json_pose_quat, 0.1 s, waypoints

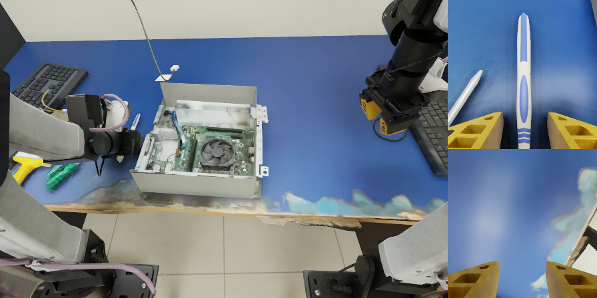R 286 -292 172, 4 -12 -99, -95 -31 0, 34. L 353 287 14, 69 -3 -73, -5 -100 0, 33. Camera -84 1 551, 61 3 -79, 4 -100 -1
{"right": {"position": [0.286, -0.292, 0.172], "rotation": [0.039, 0.806, -0.588, 0.051], "gripper": 0.034}, "left": {"position": [0.353, 0.287, 0.014], "rotation": [0.008, 0.929, -0.022, 0.370], "gripper": 0.033}}

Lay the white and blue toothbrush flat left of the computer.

{"right": {"position": [0.286, -0.293, 0.172], "rotation": [0.040, 0.806, -0.589, 0.050]}, "left": {"position": [0.349, 0.289, 0.048], "rotation": [0.008, 0.929, -0.024, 0.368], "gripper": 0.034}}
